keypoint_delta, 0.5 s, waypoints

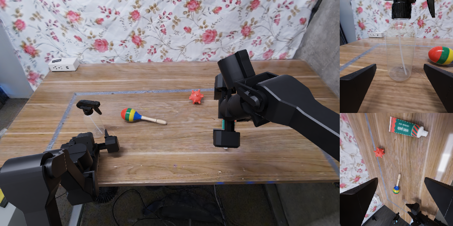R 127 416 388, -16 80 59, -7 58 -81, 84. L -298 587 450, -19 14 97, 98 0 19, 86. Camera 637, -1 73 69, 100 2 0

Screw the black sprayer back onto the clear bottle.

R500500500500497504499503496 L501495492500504499500504499
